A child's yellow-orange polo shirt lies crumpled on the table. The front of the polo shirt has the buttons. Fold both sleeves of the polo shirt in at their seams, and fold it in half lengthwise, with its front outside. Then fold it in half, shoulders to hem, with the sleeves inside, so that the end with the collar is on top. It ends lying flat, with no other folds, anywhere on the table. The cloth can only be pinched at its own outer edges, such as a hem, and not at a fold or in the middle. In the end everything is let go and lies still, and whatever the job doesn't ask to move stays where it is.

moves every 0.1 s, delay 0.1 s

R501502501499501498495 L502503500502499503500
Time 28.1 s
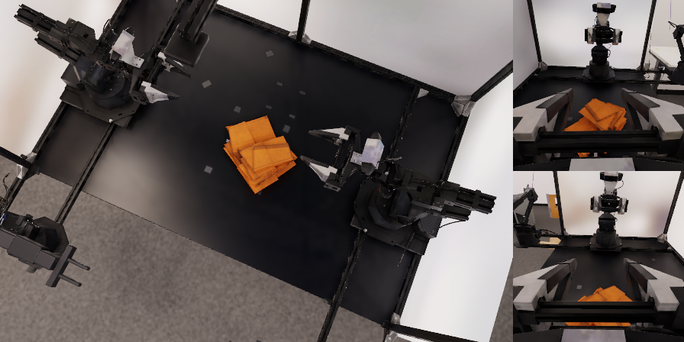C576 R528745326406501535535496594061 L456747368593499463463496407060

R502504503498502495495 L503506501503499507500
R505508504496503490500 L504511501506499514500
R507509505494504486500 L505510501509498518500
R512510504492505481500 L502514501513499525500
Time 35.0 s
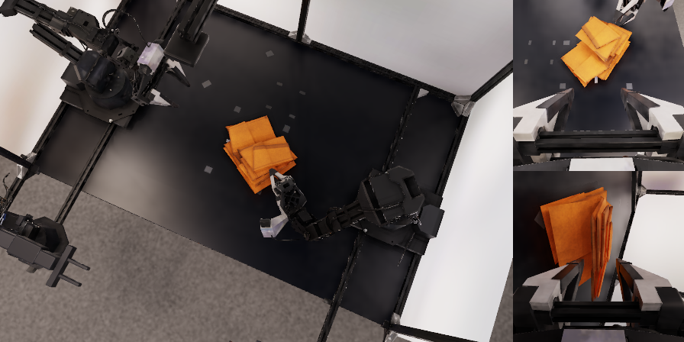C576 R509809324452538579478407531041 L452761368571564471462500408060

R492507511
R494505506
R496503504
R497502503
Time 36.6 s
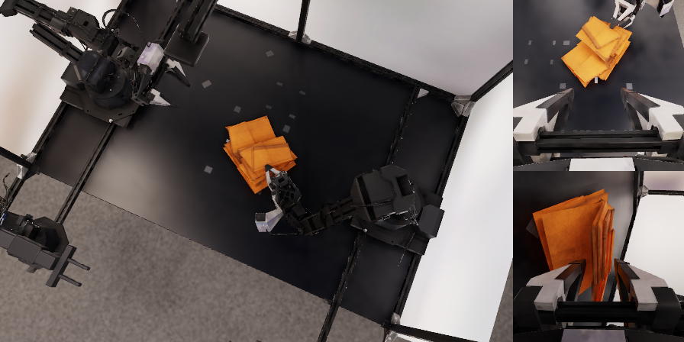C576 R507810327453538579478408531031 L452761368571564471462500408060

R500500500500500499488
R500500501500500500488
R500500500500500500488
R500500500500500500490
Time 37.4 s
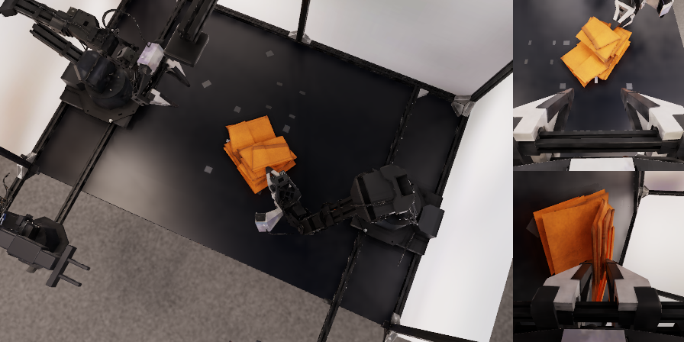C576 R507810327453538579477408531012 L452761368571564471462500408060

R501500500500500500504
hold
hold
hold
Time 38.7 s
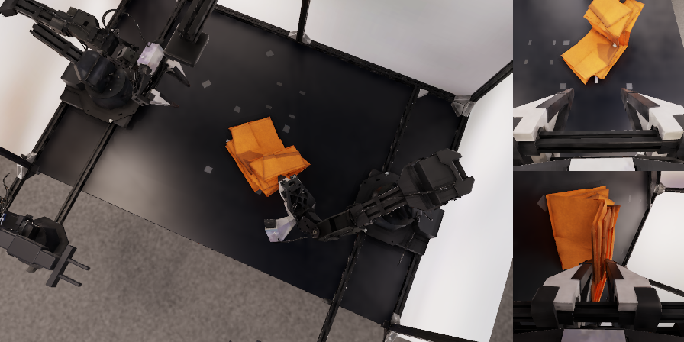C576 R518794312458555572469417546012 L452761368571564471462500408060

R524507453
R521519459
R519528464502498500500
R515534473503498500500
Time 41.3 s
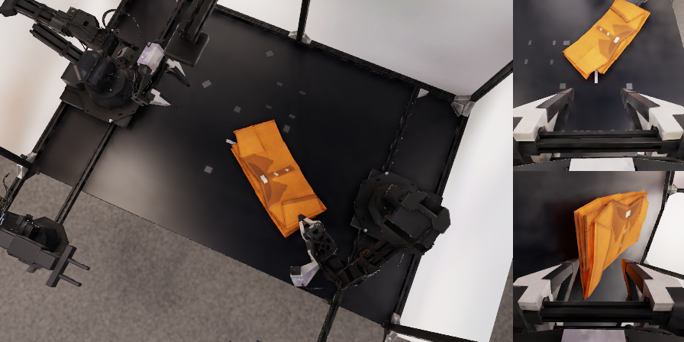C576 R533813287457553573470415543055 L452761368571564471462500408060

R509472484489502493500
R507465489484503490500
R505466501477507486500
R504470513474510483500
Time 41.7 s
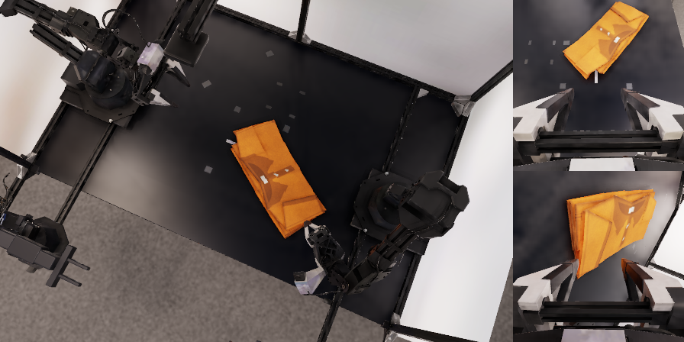C576 R537803282466569564459428556055 L452761368571564471462500408060

R503483526470515482500
R502493531468518482500
R498501535466521486500
R494503536465522491500
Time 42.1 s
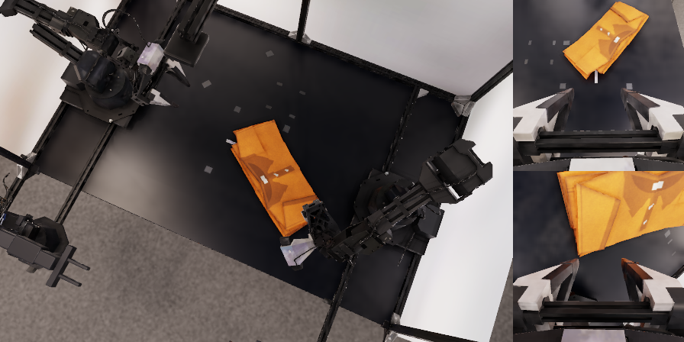C576 R539799293497592539459463584055 L452761368571564471462500408060

R489504530468520498500
R487504526472517503500
R486507517479511505500
R487510511486508506500
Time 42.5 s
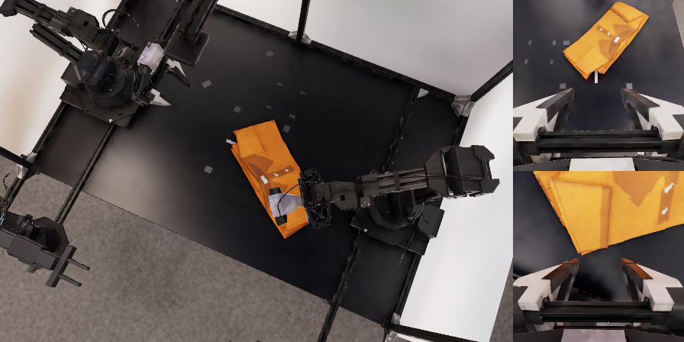C576 R537800303505600506478495597055 L452761368571564471462500408060

R490515505493504504500
R495518501496502502500
R498515500
R499511500
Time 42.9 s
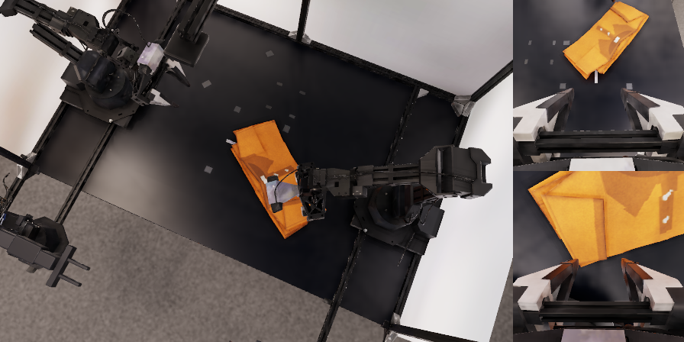C576 R534805304502600500481500598055 L452761368571564471462500408060

R499506501
R498503501
R498502501
R498501501
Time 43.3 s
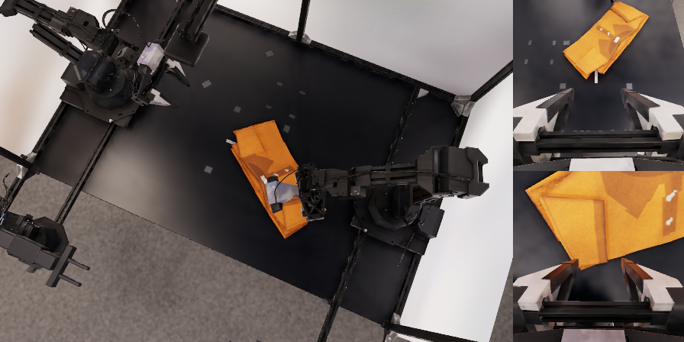C576 R534806304502600500482501598055 L452761367571564471462500408060

R498501500
R498501500
hold
hold
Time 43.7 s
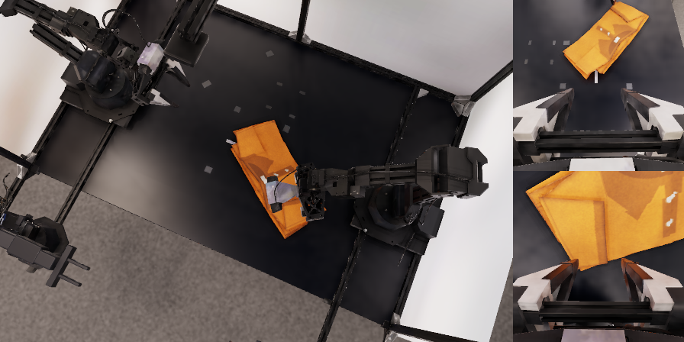C576 R534806304502600499481501598055 L452761367571564471462500408060

hold
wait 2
R500504500500498500500
R500509501
R498517501500496500500
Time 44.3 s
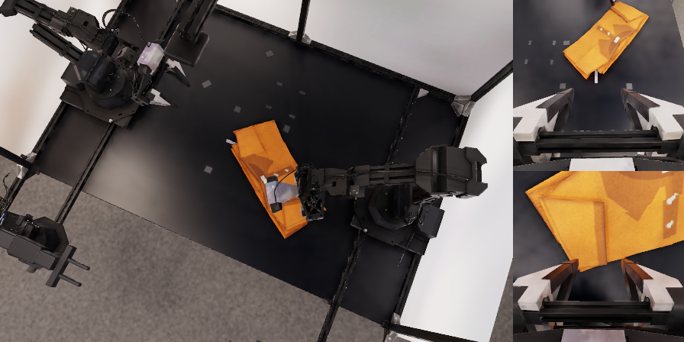C576 R534808304502600499480501598055 L452761367571564471462500408060

R498522501500495500500
R498521501500496501500
R499517501
R499514501
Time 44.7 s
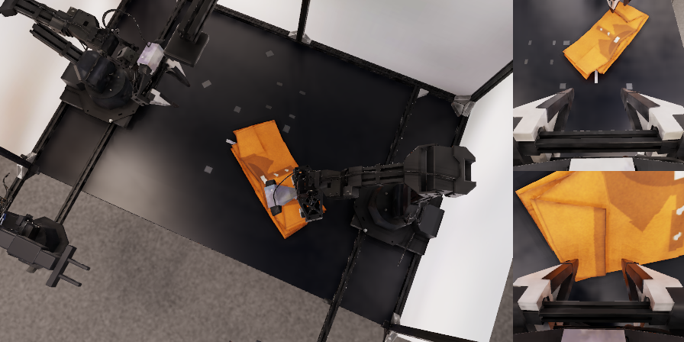C576 R533815305501600499475501597055 L452761367571564471462500408060

R500512500
R500510500
R500507500
R503506500
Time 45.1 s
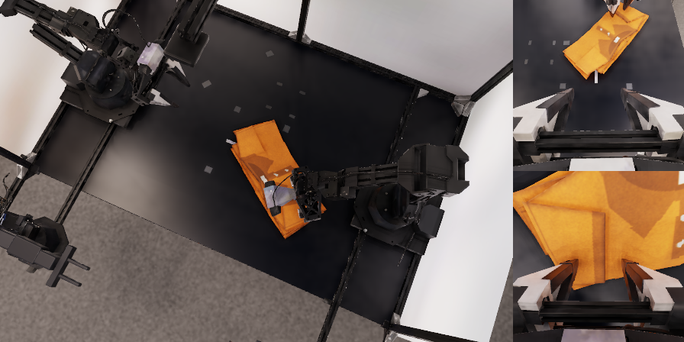C576 R533818305500600499476501597055 L452761367571564471462500408060

R503504499
R503503500
R503503499
R503503499
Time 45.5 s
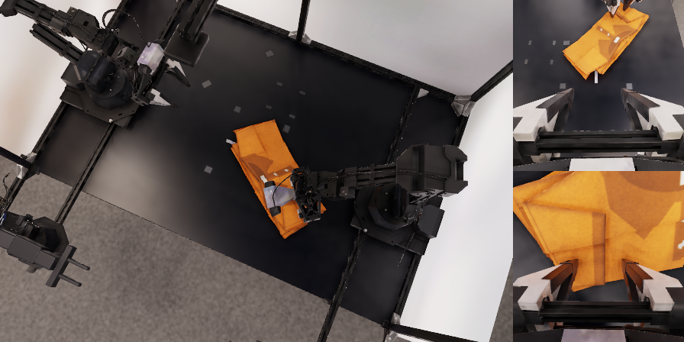C576 R532818305499600499476501597055 L452761367571564471462500408060

R503503500
R503503500
R503503500
R504503499
R504503499
R504503499
R503503500
R503503500
R503505500
R504507499
R504508499
R505510499
R506509499500499497500
R507509499500499497500
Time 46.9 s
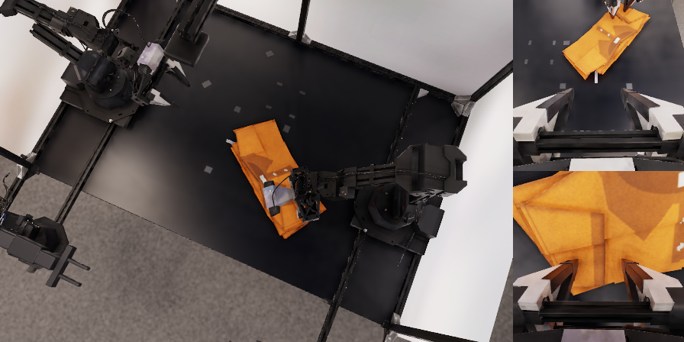C576 R531818305497600499476500597055 L452761367571564471462500408060

R507509499500500496500
R507509499500500496500
R507508499500500496500
R508509499500499496500
R508509499500499496500
R508509499500500496500
R508509499500500496500
R508509499500500496500
R508509499500499496500
R508509499500499496500
R508509499500500496500
R508500499500500496460
R508492499500500496460
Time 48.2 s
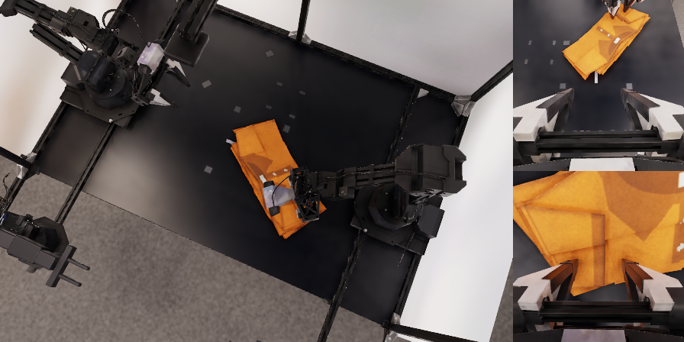C576 R531818304498600498476501597042 L452761367571564471462500408060

R507493501501499497460
R503496501501499499476
R499497500501500501490
R499497500501500501490
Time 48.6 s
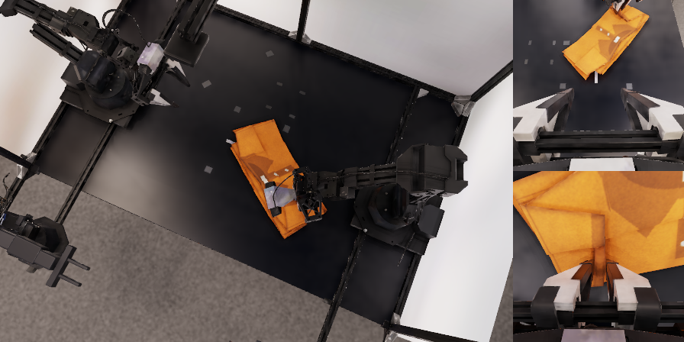C576 R534818305502600499475501597012 L452761367571564471462500408060

R499497500500500501490
R499497499
R499497499
R500498500
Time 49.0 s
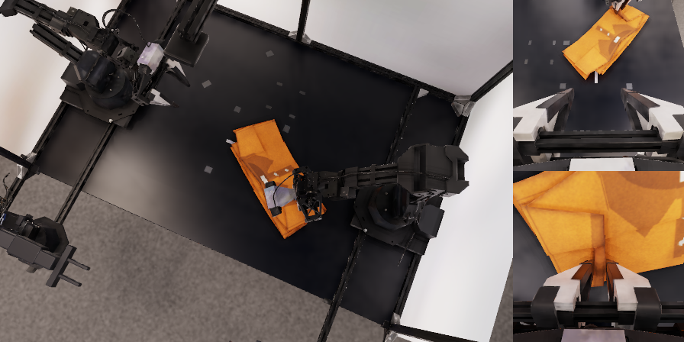C576 R533817305501600499475501597012 L452761367571564471462500408060

hold
hold
hold
R500496499502500502490
R501491499504500503490
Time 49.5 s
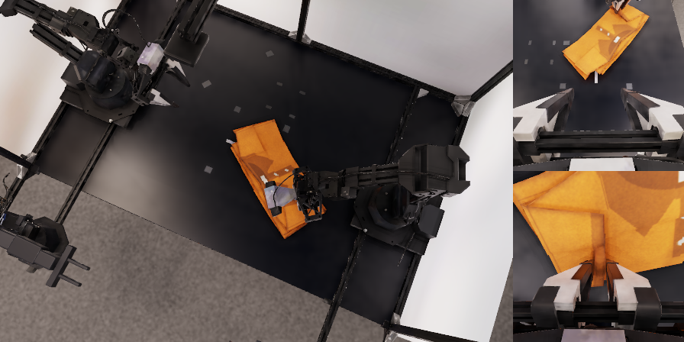C576 R533816305500600500476500597012 L452761367571564471462500408060

R502482496508499507490
R503476494511498510490
R504473490514496512490
R506473488515495512490
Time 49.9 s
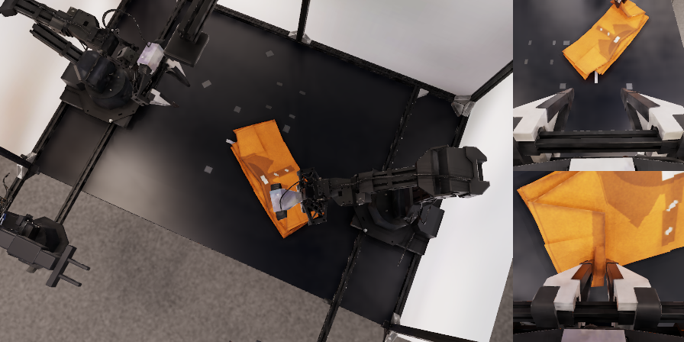C576 R534809303489599512477486596012 L452761367571564471462500408060

R508476484516494511490
R509478482517493511490
R510482479518492510490
R511486477519492510490
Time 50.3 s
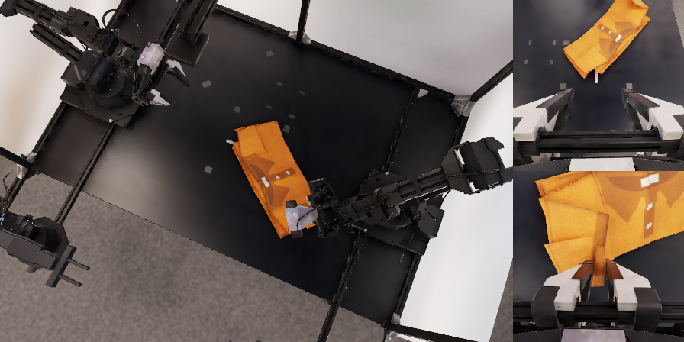C576 R538801297474592529476465590012 L452761367571564471462500408060

R512493476521491509490
R512497475521491509490
R511504476522491508490
R511509477522492507490
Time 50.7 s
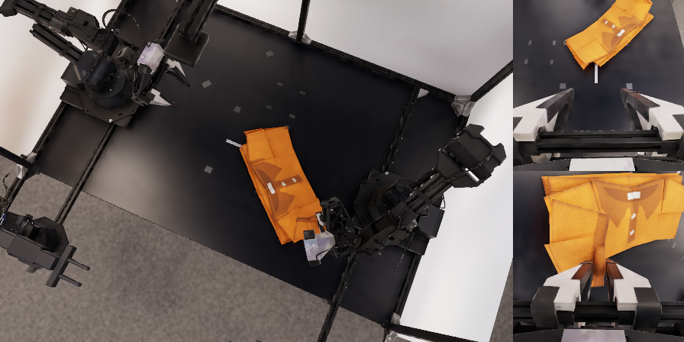C576 R542800288461580546474443578012 L452761367571564471462500408060

R509515479522492505490
R508519480522493505490
R505521482520494505490
R504522483519495505490
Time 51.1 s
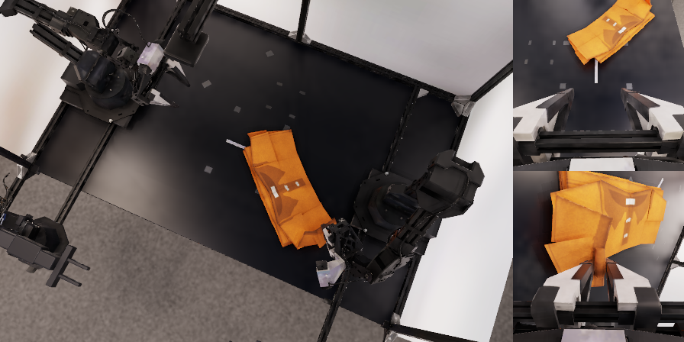C576 R546808282453564561472424559012 L452761367571564471462500408060

R502518488515496503490
R501514491511497503490
R500507495506498502490
R499503497503499502490
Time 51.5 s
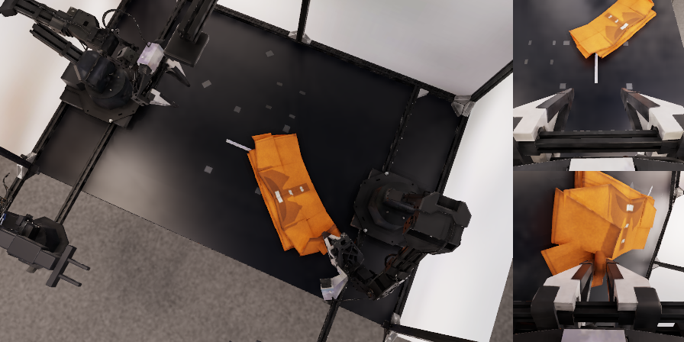C576 R547813279449554567472416546012 L452761367571564471462500408060

R499503499
R499504499
R499504499
R499504499
R499504499
R499504499
R499504499
R499504499
R499504499
R499504499
R499504499
R499502499 L505500497503503501500
R499500499 L511500494506505503500
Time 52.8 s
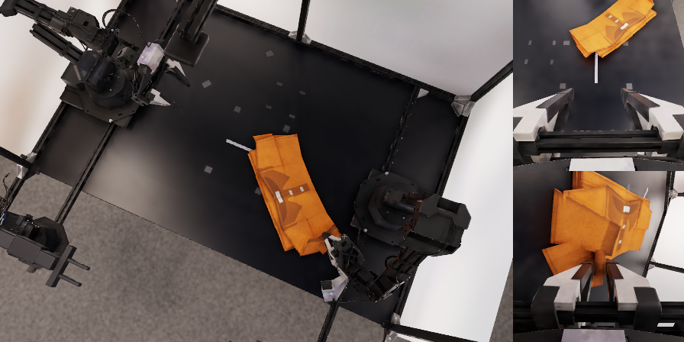C576 R547813279449553568473415546012 L453761367571564471461501408060

R499498499 L525501488511511506500
R500496499 L535501484514515507500
R500497499 L548507479518521510500
R499497499 L555512474520525513500
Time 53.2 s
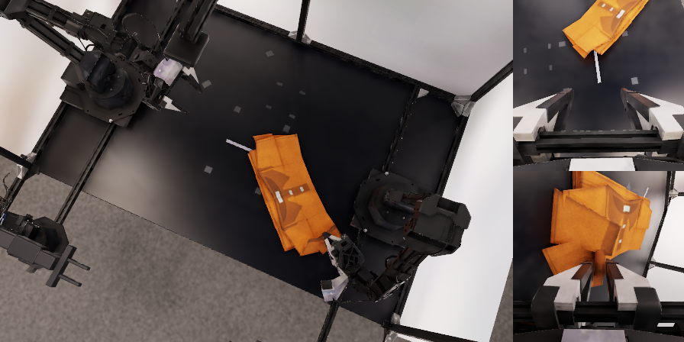C576 R547812279449553568473415546012 L464763362559576472443514419060

R499497498 L559522472518528514500
R499498498 L559528472516529514500
R499498499 L556537475512529514500
R498497498 L551543476510530513500
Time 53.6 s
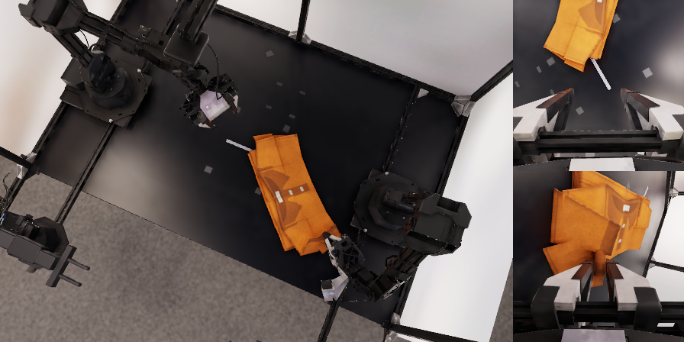C576 R547812279449553568473415546012 L485775352533591474415516450060

R499498499 L544546479506528512500
R499499498 L539548482504526511500
L530543486502521509500
L523538489500517506500
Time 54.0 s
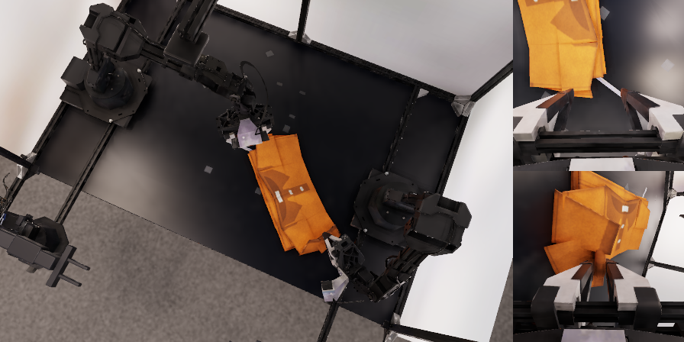C576 R547812279449553568473415546012 L499796346509596474402504483060

L514526492499511503500
L509517494498506501500
L506505496498503500500
L504498497
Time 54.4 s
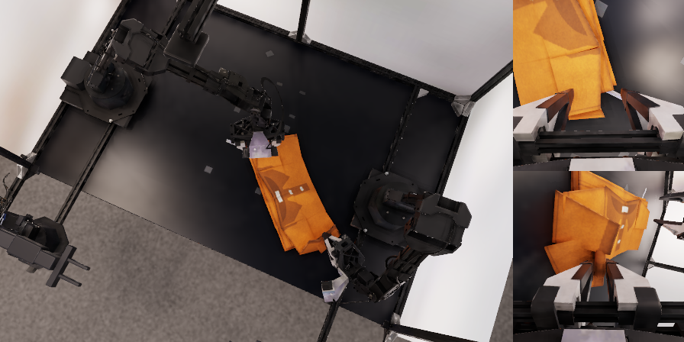C576 R547812278449553568473415546012 L502808344501597474400499494060

L502492498
L502490498
L502488498
L502489498
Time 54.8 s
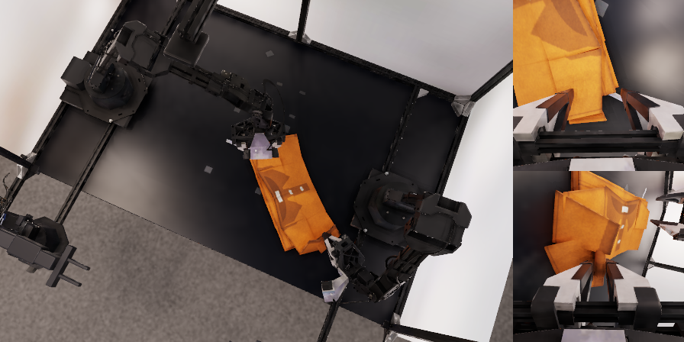C576 R547812278449553568473415546012 L502809344501596474400499494060

L502489498
L502489498
L502489499
L502490500
L501490499
L501492500
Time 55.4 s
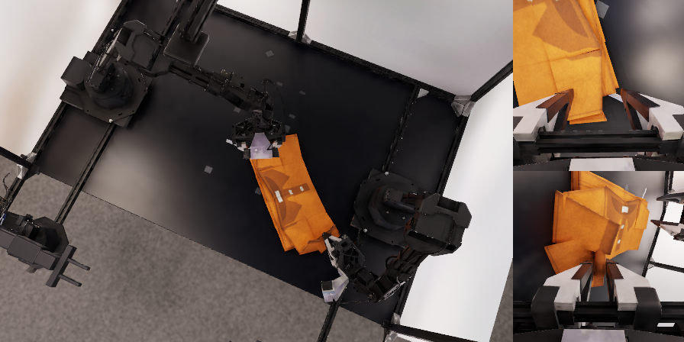C576 R547812278449553568473415546012 L503807343502596473400500494060

L500495499
hold
hold
hold
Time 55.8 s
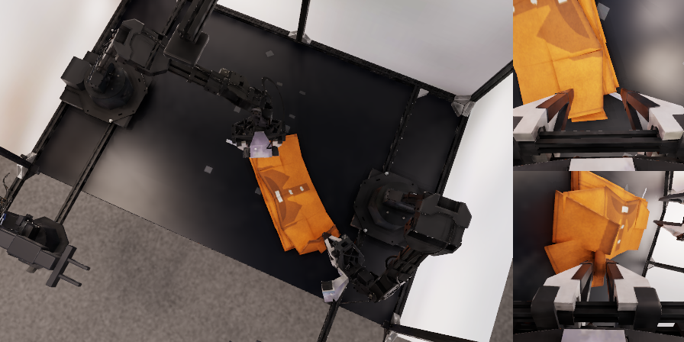C576 R547812278449553568473415546012 L503806343502596473400501494060

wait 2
L499507500500499500470
L498514500500499500470
L496523501500499500483
L493532503501498502500
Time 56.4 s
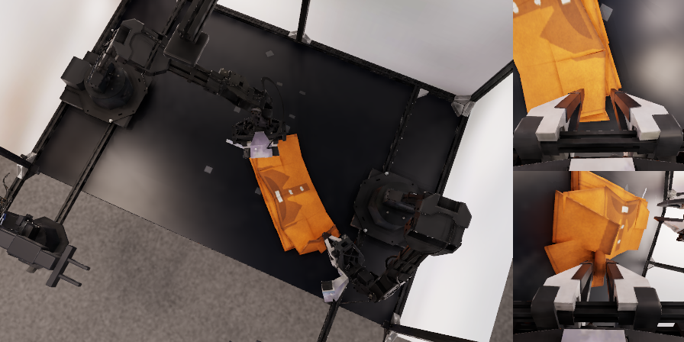C576 R547812278449553568473415546012 L503808343505596472400503493031

L493533503501499503500
L493532502501499503500
L493528501501500503500
L493526502501500504500
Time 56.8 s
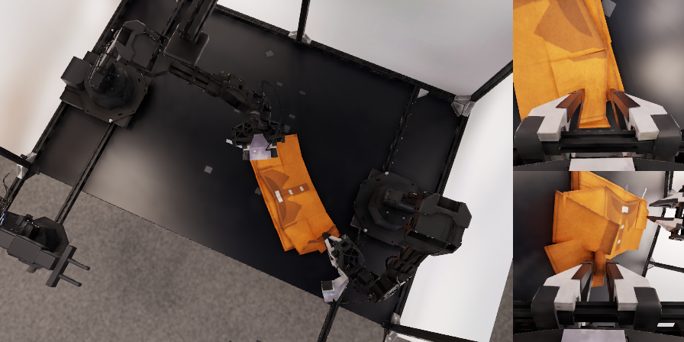C576 R547812278449553568473415546012 L504813343507596472400504492031

L493521502501500504500
L492518502501500504500
L492516502501500504500
L492515502501500504500
